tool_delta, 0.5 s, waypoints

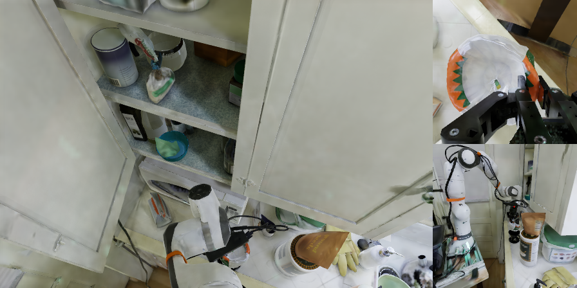R 29 1050 178, 21 92 -32, -88 4 -47, 12. Camera 1252, 1 85 52, 100 -1 0

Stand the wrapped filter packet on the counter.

R563444537516467506488
